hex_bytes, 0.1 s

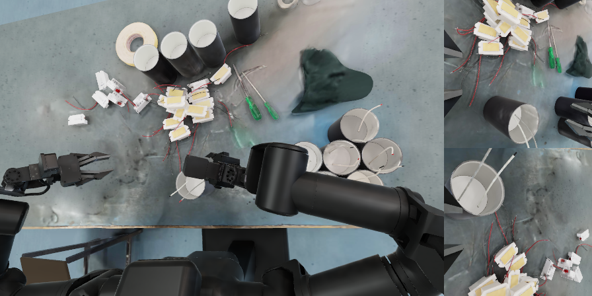R -184 665 18, -64 76 15, 23 0 97, 36. L -499 627 25, 61 76 21, 31 0 -95, 36. Camera 909, -21 97 10, 98 21 0

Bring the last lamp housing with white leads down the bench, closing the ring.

81F7E386280C7F47F3A94800800800800800800A89
